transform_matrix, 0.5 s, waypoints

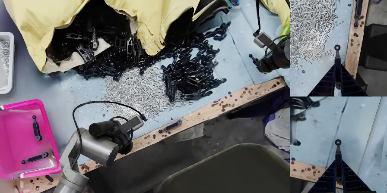R 307 -515 63, 25 7 -97, 26 -96 0, 14. L 272 60 71, 5 -36 -93, -99 -15 0, 13. Camera 185 28 1095, 18 -8 -98, -42 -91 0
right matrix: 0.931 0.264 0.251 0.307 0.255 -0.965 0.068 -0.515 0.260 0.000 -0.966 0.063; gripper: 0.014
left matrix: 0.141 -0.989 0.053 0.272 -0.920 -0.151 -0.363 0.060 0.366 0.002 -0.930 0.071; gripper: 0.013

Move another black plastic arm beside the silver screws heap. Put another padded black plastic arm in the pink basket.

right matrix: 0.787 0.579 0.213 0.291 0.559 -0.815 0.151 -0.371 0.261 0.001 -0.965 0.073; gripper: 0.000
left matrix: 0.612 -0.749 0.252 0.340 -0.697 -0.662 -0.277 0.183 0.374 -0.006 -0.927 0.131; gripper: 0.000
